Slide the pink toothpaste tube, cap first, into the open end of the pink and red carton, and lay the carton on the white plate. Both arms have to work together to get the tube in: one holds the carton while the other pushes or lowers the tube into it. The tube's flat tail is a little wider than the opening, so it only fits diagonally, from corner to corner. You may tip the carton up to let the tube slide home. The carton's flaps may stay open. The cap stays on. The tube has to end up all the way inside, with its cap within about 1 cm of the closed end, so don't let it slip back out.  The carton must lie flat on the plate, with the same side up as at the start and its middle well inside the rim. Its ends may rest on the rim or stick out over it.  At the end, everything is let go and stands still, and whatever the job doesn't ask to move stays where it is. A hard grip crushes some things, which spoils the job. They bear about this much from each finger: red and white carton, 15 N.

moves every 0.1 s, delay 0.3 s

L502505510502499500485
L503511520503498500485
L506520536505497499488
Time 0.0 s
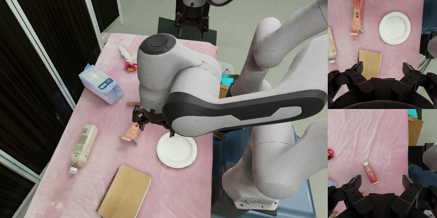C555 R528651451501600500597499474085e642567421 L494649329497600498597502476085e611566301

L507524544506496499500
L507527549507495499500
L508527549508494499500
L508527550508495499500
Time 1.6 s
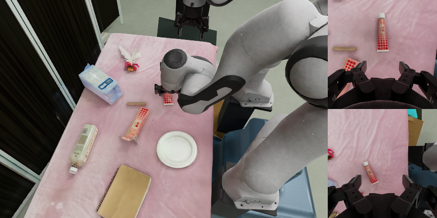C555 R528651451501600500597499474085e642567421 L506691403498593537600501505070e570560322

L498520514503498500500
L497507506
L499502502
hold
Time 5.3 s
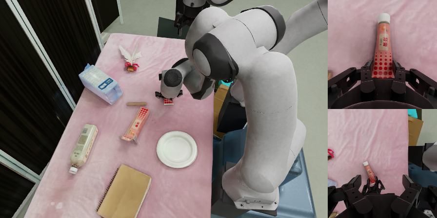C555 R528651451501600500597499474085e642567421 L504721422496590544600500509037e542578349

L500501499500500500482
L499488496
L499476493498500500490
L498459485497499499490
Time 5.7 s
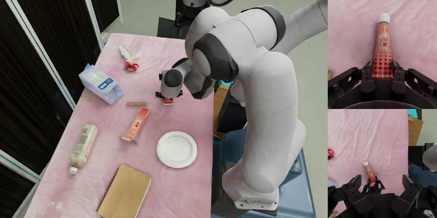C555 R528651451501600500597499474085e642567421 L504721422496590544600500509037e542577348

L501470487498499498490
L499467481497499498490
R493504492499500500469 L495463473494498498490
R486509485499501500469 L494450461493497498490
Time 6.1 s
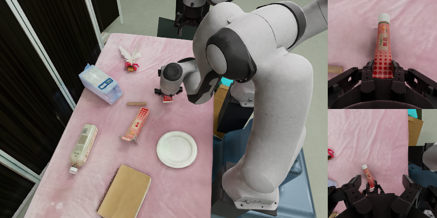C555 R528651451501600500597499474085e642567421 L504709417496591541599499510037e551569340

R473516473499501501473 L495454451492496497490
R467519468498502501482 L493462452492496497490
R464521463497502501492 L492464453491497497490
R463521464497502501500 L492461453492497497490
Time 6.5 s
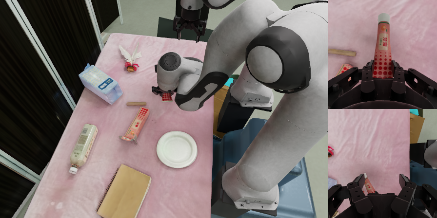C555 R523654445500600499596500473062e637565423 L501693402497594533599498515037e565561324

R462522463498502501500 L493461452492496497490
R463522463498502501500 L493461453492496497490
R463521462497502501500 L492462453491497497490
R463521463497502501500 L491461453492497498490
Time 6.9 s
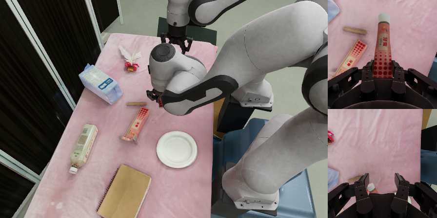C555 R508663430498600495596500471054e621560425 L498678382501598521598495520037e579558309

R463521463497502501500 L491461453492497498490
R462522463498502501500 L493461453492497497490
R463522463498502501500 L493463456492497497490
R463523463498502501500 L493465460493497498490
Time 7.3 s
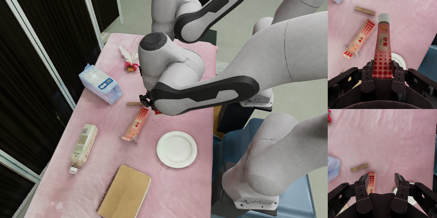C555 R493673413497600491595500468054e602559426 L494662361503599510597494525037e591560302

R466529466497502501500 L496475471495498498490
R468534468497502501500 L497482480497498499490
R475538475 L498492492
R481538480498501501500 L500497498
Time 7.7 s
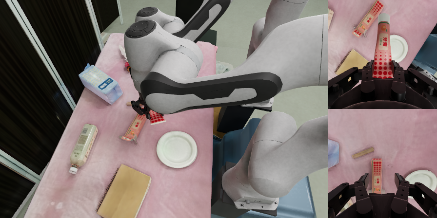C555 R478683397495599487594500465054e582563426 L492649344507600499595494530037e596561301

R490529489
R495521496
R498507499 L500498500
R498501499 L500498500
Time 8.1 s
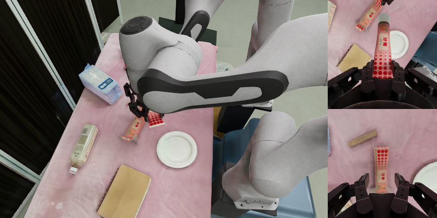C555 R471699389494599484593500464054e567569426 L491647342507600498595494531037e597561301

hold
hold
hold
hold
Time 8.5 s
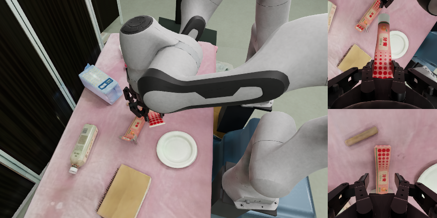C555 R470700388494598484593500464054e564570426 L491647342507600498595494531037e597561300

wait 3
R500511498
R501522496
R500535493500501500500
R499540492
R497534493
R496527495
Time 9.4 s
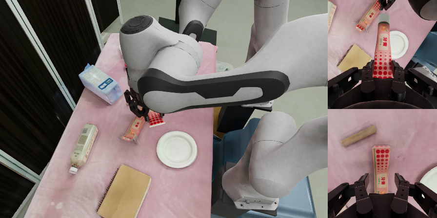C555 R471709387495599484593499463054e560574425 L491647342507600499595494531037e597561300

R496516498
R497511498
R498505498
hold
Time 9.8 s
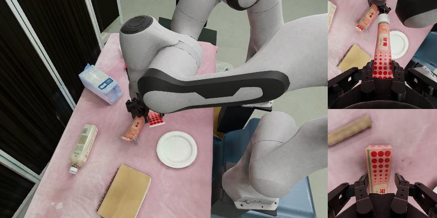C555 R471721385495599484593499463054e552580423 L491647342507600498595494531037e597561300

hold
hold
hold
hold
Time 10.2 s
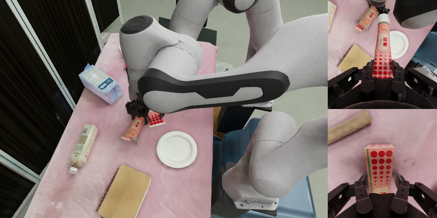C555 R470722384494599484593500463054e551581423 L491647342507600498595494531037e597561300

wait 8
R500500500500500500487
R501500501500500500487
R501500501500500500490
hold
hold
hold
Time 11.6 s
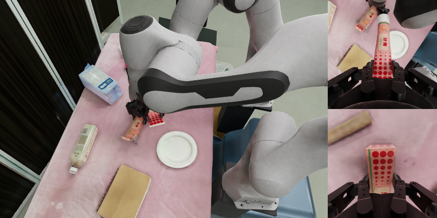C555 R470722384494599484593500463041e551581423 L491647342507600498595494531037e597561300

R500490501499499501500 L499497500497499499490
R501480503498499501500 L498494501494498498490
R505463507495498501500 L495490502489496496490
R508455509493496501500 L493488503486494495490
R507454507487494503500 L491484502483493494490
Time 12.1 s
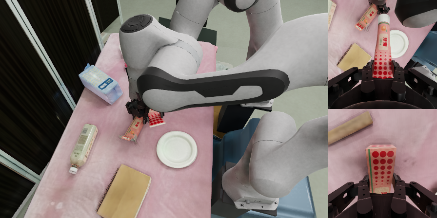C555 R470718385493598483593501464041e554578425 L491646342508600495594494533037e594561302

R507458504482492504500 L491481502481492493490
R506471501480491504500 L491480502480492493490
R505480499481491504500 L490481503481492493490
R504486494481492506500 L492485502484493495490
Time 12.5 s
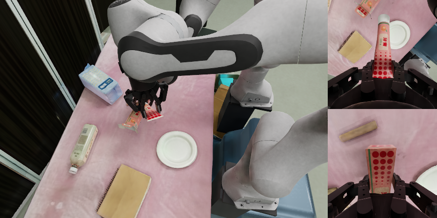C555 R472700387490594466596500472041e564571432 L489639342518594472590496544037e583559309

R503487494480493508500 L494487501487495495490
R503486496480495513500 L496492501492497497490
R503486496480497517500 L497494502495497498490
R503489496485501518500 L499498501
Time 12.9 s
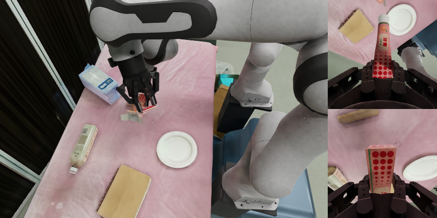C555 R473693387489582444598501482041e568568438 L486634343528584454585500553037e569559315

R502491496490503517500
R500490492492505518500
R500488489491506518500
R499486483492506516500
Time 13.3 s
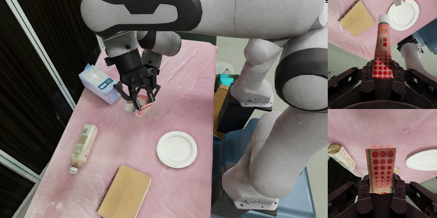C555 R474687386472560425596522482041e571568444 L485631343532580450583502556037e564559318

R497485478494506513500
R496486477496504508500
R498490481498503504500
R497495494
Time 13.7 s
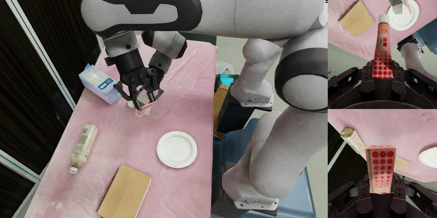C555 R474683381455544422588539472041e573567444 L485631343532580450583502556037e564559318

R498498499
hold
hold
hold
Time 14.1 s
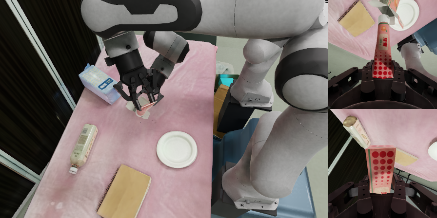C555 R473680375450540423584543468041e574566441 L485632343532580450583502556037e564560318

hold
L499499503
L498499507
L498501510
L500504509
L502505508
L501504508
R497502495495497503500 L500504505
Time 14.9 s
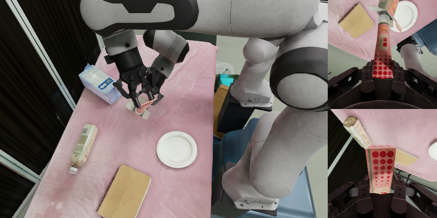C555 R473679375450540423584543468041e574566441 L484632346532580450583502556037e563560319

R495503490490495505500 L498504503
R493507489486493505500 L498505502
R492506490486493505500 L498505501
R492503488487493505500 L497505501
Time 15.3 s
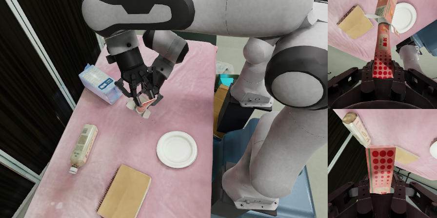C555 R472679372452532418584544468041e570569446 L485634348532580450583502556037e561560320

R493502487489493505500 L496506500
R496501492493496503500 L496507501
R498500497497498501500 L497507502
L499504501
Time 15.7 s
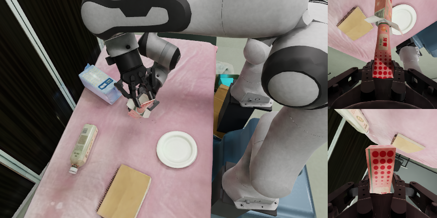C555 R469681368459512410584544468041e559579457 L484637349532580450583501556037e560561320

R501498499
hold
hold
R500500501501500499500 L497509504
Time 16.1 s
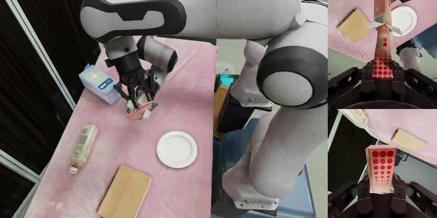C555 R469682367460509409584544468041e556583459 L483639350532580450583501556037e559561321

R500500501 L494520509500499500490
R501499501 L492530512
L492531513
L493524512
L495520510
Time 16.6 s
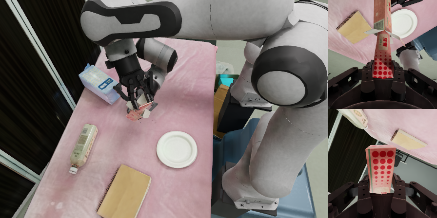C555 R469681367460510409584544468041e556582459 L481644352532580450583501556037e556562322

L497511505
L499503501
L499498500501500500527
L500499499500500500527
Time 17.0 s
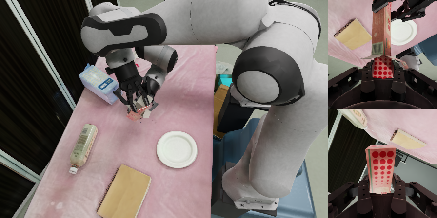C555 R469681367460510409584543468041e557582459 L479655356533580450582501557037e551564324

L500500499500500500527
L501500499500500500520
L503487496500500500511
L506474492
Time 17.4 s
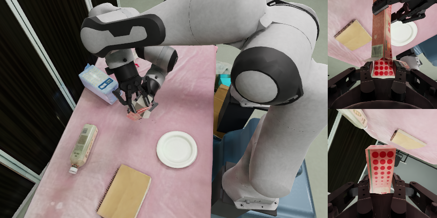C555 R469681367460510409584543468041e557582459 L479654356533581451583501557052e551564324

L506468491
L505473493
L503490497
L501498499
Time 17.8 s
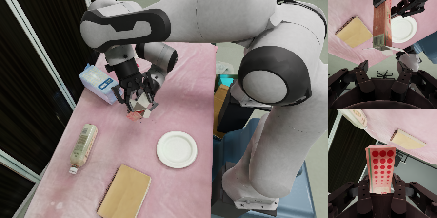C555 R469681367460510409584543468041e557582459 L480645354532581451583502556063e554563323

hold
hold
hold
R505502497504498499500 L498501488503503500522
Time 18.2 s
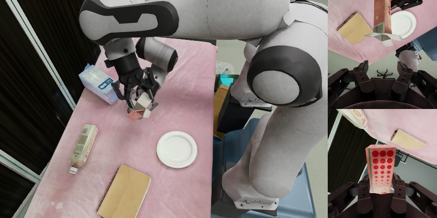C555 R469681367460510409584543468041e557582459 L481642353533581450583501556063e556562322

R510503495507494497500 L497500475505506501522
R520505491513489495500 L497499454507509502519
R524506491516486494500 L497499446509512503511
R529509490520485493500 L496501442510513503500
R531509488521484492500 L496501442510513503500
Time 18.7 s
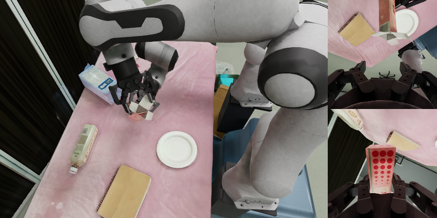C555 R473683365468520407588543480041e559578454 L480642343528584453587498549082e563560318

R532511488523485492500 L496500443509513502500
R532512489524486493500 L496500444509514502500
R532514491525488495500 L495501443510514502500
R532515490526490496500 L495500443510513503500
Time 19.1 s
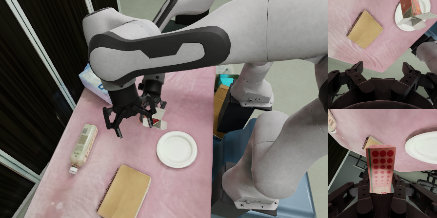C555 R486686360493550414593535513041e566570441 L478641319517591462595495531085e579558309

R530517491528494499500 L496500446509512503500
R528518491529497501500 L496499450509512502500
R525522493528499503500 L497500464506509501500
R522526495527499503500 L497500474504506501500
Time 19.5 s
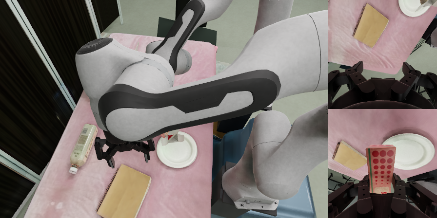C555 R499692355507576435591522536041e572566430 L476641297508596473599495514085e588559304

R513533499522498502500 L498500492502504501500
R506536500518498500500
R498537501512498499500
R496533501509497499500
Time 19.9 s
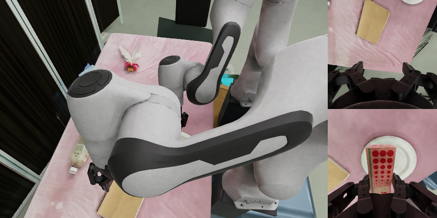C555 R510701352506595469589509545041e575565421 L475641283504598480600497502085e591560301

R496522501504498500500
R498516501
R498506500
R499503500
